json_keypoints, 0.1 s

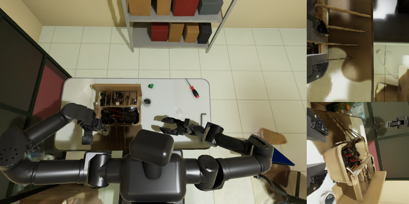R 258 -60 167, 21 93 -30, 96 -26 -13, 41. L 215 339 198, -9 -1 -100, -2 100 -1, 21. Camera 70 6 1223, 32 -1 -95, 1 -100 1
{"right": {"points": [232.9, -171.1, 203.1, 229.0, -51.7, 170.6, 287.6, -67.6, 162.6]}, "left": {"points": [225.6, 340.0, 317.2, 214.3, 359.6, 197.6, 215.0, 318.7, 197.8]}}

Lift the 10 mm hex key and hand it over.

{"right": {"points": [226.6, -201.4, 210.5, 229.1, -84.0, 171.1, 286.1, -104.8, 160.8]}, "left": {"points": [225.7, 340.2, 317.2, 214.5, 360.1, 197.5, 215.2, 318.4, 197.8]}}
